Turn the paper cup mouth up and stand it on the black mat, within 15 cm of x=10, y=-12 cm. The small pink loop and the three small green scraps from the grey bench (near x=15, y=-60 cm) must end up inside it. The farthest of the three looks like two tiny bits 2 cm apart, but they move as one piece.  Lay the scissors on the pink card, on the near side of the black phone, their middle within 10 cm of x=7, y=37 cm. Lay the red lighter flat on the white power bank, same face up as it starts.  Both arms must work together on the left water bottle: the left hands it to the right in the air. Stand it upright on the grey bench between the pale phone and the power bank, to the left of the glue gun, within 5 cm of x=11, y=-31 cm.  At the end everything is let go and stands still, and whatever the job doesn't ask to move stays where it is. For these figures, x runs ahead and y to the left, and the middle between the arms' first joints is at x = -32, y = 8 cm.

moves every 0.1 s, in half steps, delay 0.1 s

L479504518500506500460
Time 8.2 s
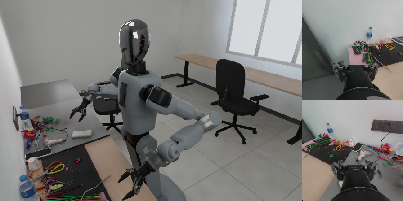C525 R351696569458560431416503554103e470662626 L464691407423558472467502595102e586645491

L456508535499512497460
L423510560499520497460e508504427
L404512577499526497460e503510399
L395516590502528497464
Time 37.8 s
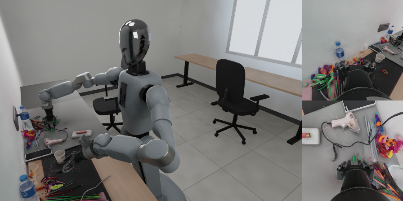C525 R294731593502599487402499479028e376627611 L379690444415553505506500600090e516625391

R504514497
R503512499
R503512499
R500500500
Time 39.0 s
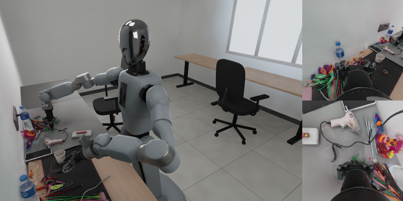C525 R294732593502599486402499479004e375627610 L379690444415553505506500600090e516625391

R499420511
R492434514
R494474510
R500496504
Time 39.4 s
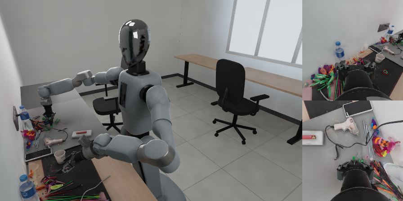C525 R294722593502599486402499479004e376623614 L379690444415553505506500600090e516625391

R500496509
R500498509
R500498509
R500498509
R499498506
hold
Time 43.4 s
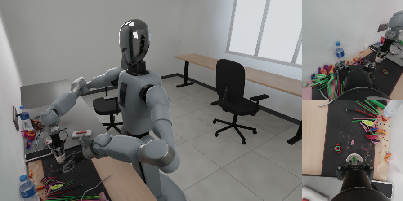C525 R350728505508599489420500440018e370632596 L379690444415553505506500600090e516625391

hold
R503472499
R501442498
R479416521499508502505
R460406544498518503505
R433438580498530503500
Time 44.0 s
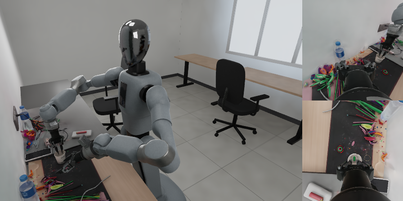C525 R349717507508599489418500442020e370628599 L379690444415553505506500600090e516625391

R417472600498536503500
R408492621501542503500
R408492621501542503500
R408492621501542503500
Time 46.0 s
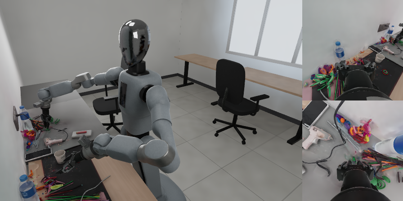C525 R281727595488599491409493542022e375627610 L379690444415553505506500600090e516625391

hold
hold
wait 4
R502504501500494500500
R503508502501488498500
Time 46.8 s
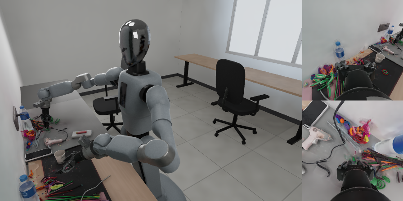C525 R281727594487599490409493541022e375628610 L379690444415553505506500600090e516625391

R505512503503486499500
R502508501502492501500
R501508503
R498512503
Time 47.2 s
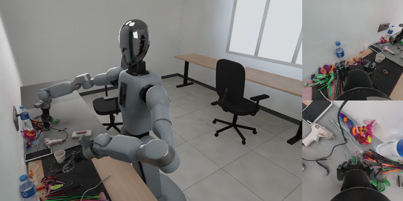C525 R282729594489599489407493535022e375628609 L379690444415553505506500600090e516625391

R497514501
R499512502
R501510503
R500512504
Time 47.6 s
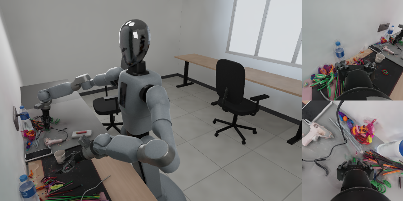C525 R281731594488599489407493535022e374629607 L379690444415553505506500600090e516625391

R499510502
R499510502
R500500500
R500500500
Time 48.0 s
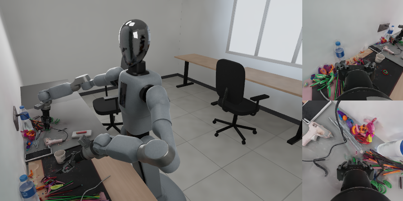C525 R281731594488599489407493535022e374630607 L379690444415553505506500600090e516625391

hold
hold
R501502503500500500478
R501502503500500500478
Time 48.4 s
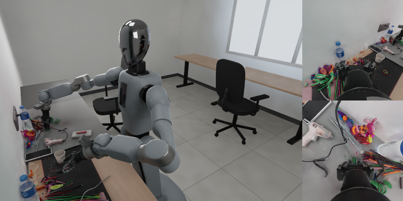C525 R281731594488599489407493535018e374630607 L379690444415553505506500600090e516625391

R499502502500500500487
R500500500500500500492
R504460505500500500493
R509422509500500500493
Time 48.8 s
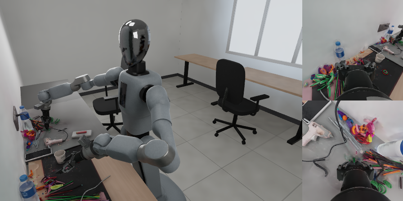C525 R281731593489599489407493535008e374629607 L379690444415553505506500600090e516625391

R501434514
R497472510
R501494503
R499496506
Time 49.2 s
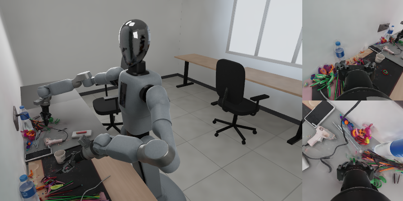C525 R282722594489599489406493535008e376625612 L379690444415553505506500600090e516625391

R499496506
R500496509
R501496507
R500496504
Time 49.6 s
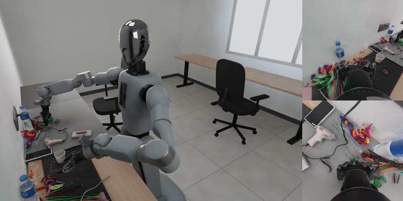C525 R282722595488599489407493535008e376625612 L379690444415553505506500600090e516625391

hold
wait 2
R505474491
R512448482
R532430451499490502493
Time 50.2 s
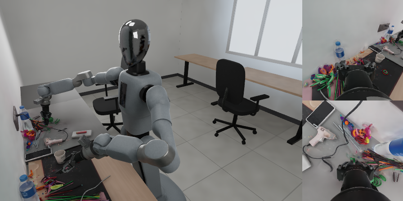C525 R283719594489599490407493536008e377624614 L379690444415553505506500600090e516625391

R552426423500482500493
R569452396499472497493
R576478387498468499493
R585496387501466498493
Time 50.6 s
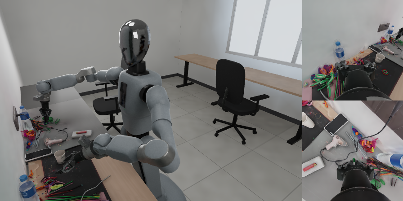C525 R294707579491599488403494524008e381618622 L379690444415553505506500600090e516625391

R587500388502466497493
R585500387502466497493
R585500387499466497493
R587500377499464497493
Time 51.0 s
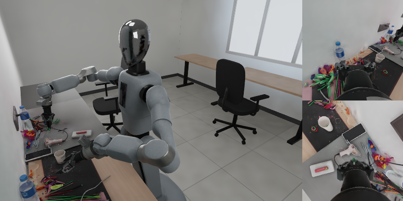C525 R310706558495599487400495502008e382618622 L379690444415553505506500600090e516625391

R588500379499466497493
R587500377499466497493
R587500381499466497493
R588498378499464497493
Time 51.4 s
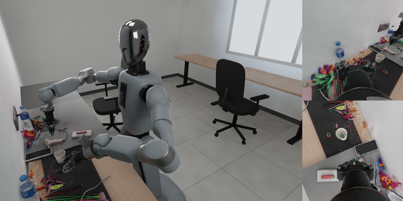C525 R327706536500599487402497479008e378621617 L379690444415553505506500600090e516625391

R588498379499466497493
R588500379499466497493
R588500382500466496493
R563540416499476497493
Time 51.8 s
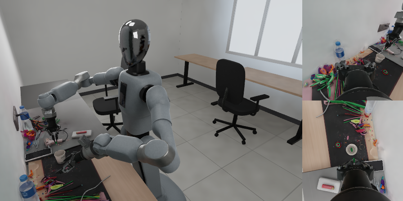C525 R346706511506599488411500455008e372626605 L379690444415553505506500600090e516625391

R536582447498484499493
R519596486501494498493
R513582493
R505566496501500498514e500516484
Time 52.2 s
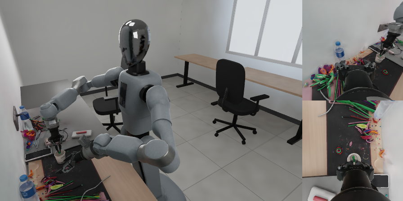C525 R349721505506599487413499450008e371631598 L379690444415553505506500600090e516625391

R507562495501498498509e498514483
R505536496503498499507
R505514496
R504502493
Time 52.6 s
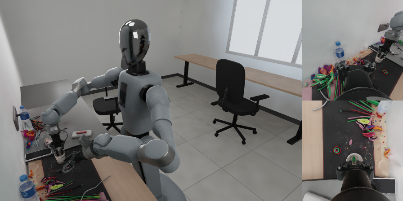C525 R350728505507599488413500450016e371633597 L379690444415553505506500600090e516625391

R503502495
R503502495
R503502495
R503502495
hold
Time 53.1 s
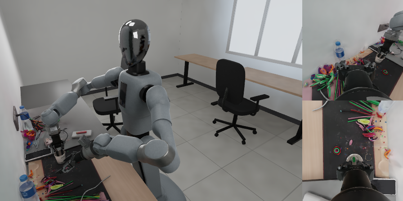C525 R350728505507599489414500450016e371633596 L379690444415553505506500600090e516625391

hold
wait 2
R500472500
R500444500
R482416520499502502507
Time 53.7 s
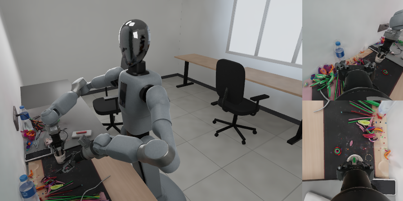C525 R351726504508599489414501449016e370632597 L379690444415553505506500600090e516625391

R465406542501504503507
R437438577504508505506
R421474601509510505500
R415494620511514504500
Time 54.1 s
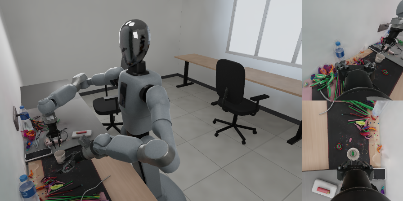C525 R343712514506599491413500451023e371625603 L379690444415553505506500600090e516625391

R413492619509514505500
R415492620509514505500e515466538
R415492620511514504500e512470532
R415492620511514504500
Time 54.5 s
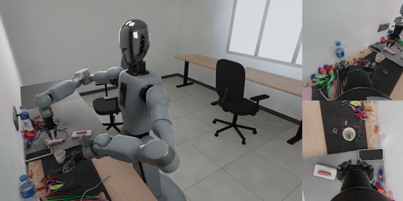C525 R324710539502600498409501459023e374619611 L379690444415553505506500600090e516625391

R417492621510514503500
R416494623510514503500
R416492623511514504500
R419492622511514504500
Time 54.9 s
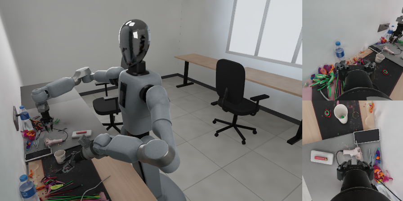C525 R308709561499600505406501466023e375617613 L379690444415553505506500600090e516625391

R420492620509516505500
R421508618509514505500
R422522612508512502500
R440558588506510501500
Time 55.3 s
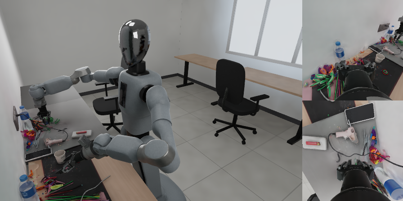C525 R294710581497599511404500472023e374617611 L379690444415553505506500600090e516625391

R451586571505508503500
R479588546
R493572526
R499538511
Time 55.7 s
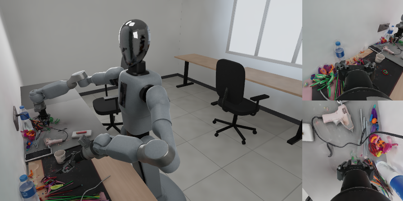C525 R284725594496599514403499476023e370622603 L379690444415553505506500600090e516625391

R502514505
hold
hold
R502502497
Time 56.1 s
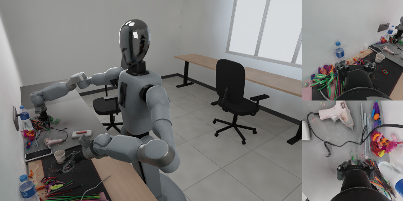C525 R285727595496599514403500476023e370624601 L379690444415553505506500600090e516625391

hold
hold
hold
hold
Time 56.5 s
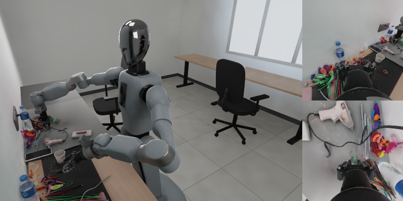C525 R285727594496599514403500476023e370624601 L379690444415553505506500600090e516625391

R503502504498496499500
R504506505498490499500
R506508510500490500500
R508506514502490501500
R506504515503492499500
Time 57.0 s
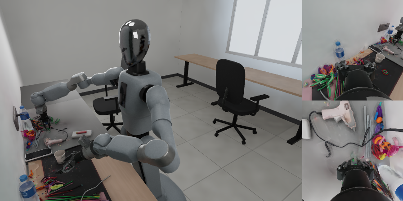C525 R286729594495599512405499469023e370624602 L379690444415553505506500600090e516625391

R502506513
R500508512
R500512504
R500512500
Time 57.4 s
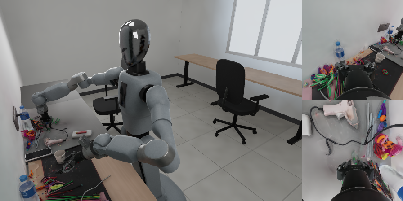C525 R286730595495599513405500468023e371624603 L379690444415553505506500600090e516625391

R501512503
R501512503
R501508503
R500510500
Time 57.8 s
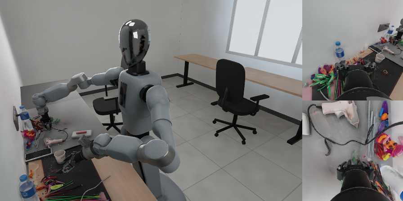C525 R286732596495599513405500468023e370625602 L379690444415553505506500600090e516625391

R500500500
R500500500
hold
hold
R500502500500500500476
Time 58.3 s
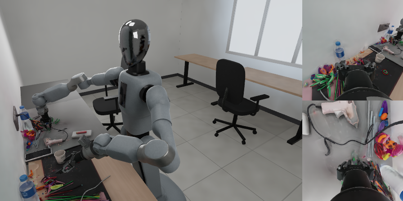C525 R285732596495599513405500468024e370625602 L379690444415553505506500600090e516625391

R500502500500500500476
R500502500500500500486
R501500498500500500495
R503460495500500500495
